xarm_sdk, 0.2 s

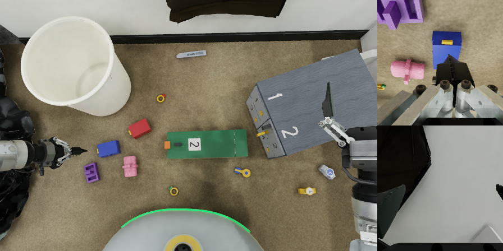R 464 -243 474, 98 13 18, -1 -80 61, 100. L 364 399 80, 13 -46 -88, 96 28 -1, 0. Camera 306 1 860, 19 8 -98, 3 -100 -7
right.set_servo_cartesian([463.9, -243.4, 473.9, 73.6, -50.8, 110.2])
right.set_gripper_position(850)
left.set_servo_cartesian([364.2, 399.3, 79.9, -179.4, 28.6, 106.6])
left.set_gripper_position(0)

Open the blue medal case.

left.set_servo_cartesian([362.9, 408.8, 73.1, -180.1, 29.7, 105.5])
